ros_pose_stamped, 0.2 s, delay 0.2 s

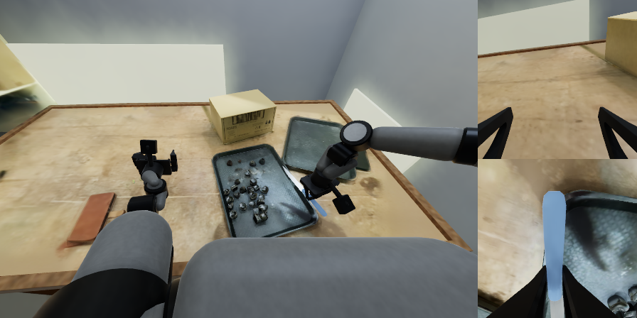R 353 -188 60, -2 1 -100, -41 91 2, 15. L 502 355 131, 98 15 -12, 13 -98 -15, 89. Base. Camera 64 62 550, 69 0 -72, 0 -100 0
right_pose: {position: {x: 0.3534, y: -0.1879, z: 0.0601}, orientation: {x: 0.209, y: -0.978, z: -0.008, w: 0.006}}
right_gripper: {position: 0.0150}
left_pose: {position: {x: 0.5022, y: 0.3554, z: 0.1310}, orientation: {x: -0.749, y: 0.002, z: -0.655, w: 0.100}}
left_gripper: {position: 0.0892}
base: {forward: 0.0000, left: 0.0000, turn_left: 0.000}

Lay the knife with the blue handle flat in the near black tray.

right_pose: {position: {x: 0.3750, y: -0.1457, z: 0.0595}, orientation: {x: 0.158, y: -0.987, z: -0.008, w: 0.003}}
right_gripper: {position: 0.0000}
left_pose: {position: {x: 0.5022, y: 0.3554, z: 0.1307}, orientation: {x: -0.748, y: 0.002, z: -0.656, w: 0.100}}
